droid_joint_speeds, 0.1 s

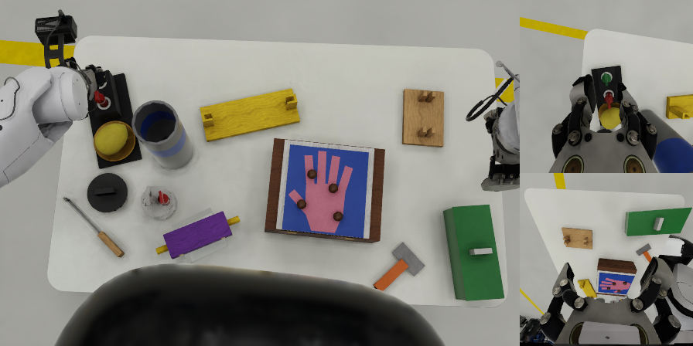R joints 29 -29 -41 -94 145 57 -51, 415 -400 242, 2 -14 -99, -99 -10 0, 123. L joints 30 -39 -14 -76 3 34 -30, 549 376 133, 53 12 -84, 21 -98 -1, 37. Camera 170 -9 1092, 20 2 -98, 8 -100 0

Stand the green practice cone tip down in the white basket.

[0.00, 0.00, 0.00, 0.00, 0.00, 0.00, 0.00, 0.00, 0.00, -0.02, -0.01, 0.03, 0.00, 0.05, -0.04, 0.70]
